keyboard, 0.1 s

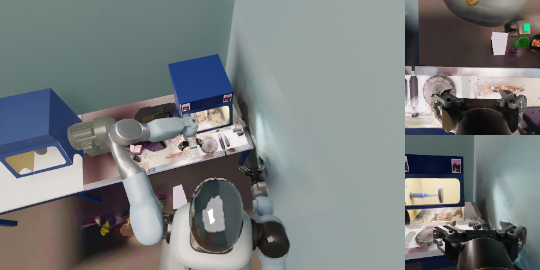R 274 1167 448, -8 24 97, 100 -2 8, 104. L -64 1239 522, 1 100 0, -97 1 -26, 103. Camera 1357, 0 89 45, 100 0 0

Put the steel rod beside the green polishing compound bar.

esc
